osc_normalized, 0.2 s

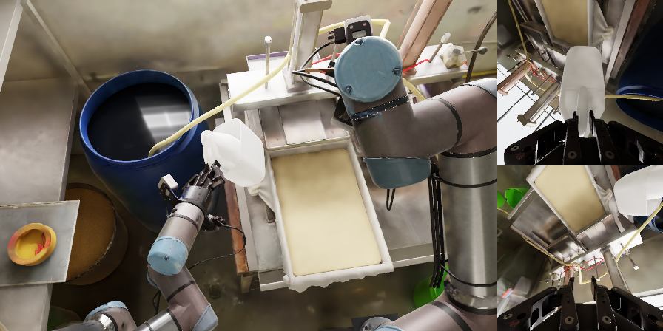R 516 -223 727, 56 -36 -74, 54 84 0, 32. L 495 116 445, 87 -32 -36, 6 82 -57, 21. Camera 82 57 1248, 45 -5 -89, -10 -99 0

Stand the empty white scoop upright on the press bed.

[0.000, 0.000, 0.000, 0.000, 0.000, 0.000, 0.27, -0.126, -0.197, 0.043, 0.079, -0.082, -0.169, 1.00]
